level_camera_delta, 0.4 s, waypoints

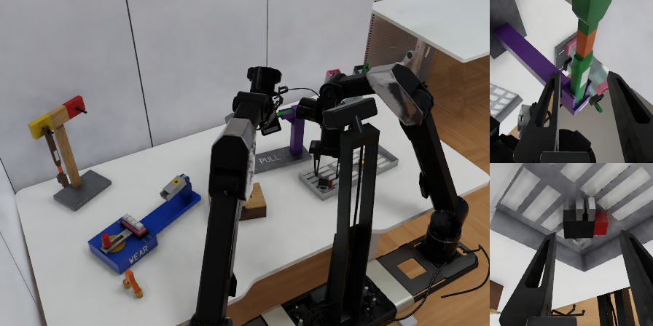R 209 880 997, -4 98 -19, 97 0 -24, 51. L 57 750 1084, 20 62 76, -28 -70 65, 40. Camera 922, -1 65 76, 100 1 0

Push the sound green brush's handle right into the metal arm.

R501481504500500501501 L504511513500501500501
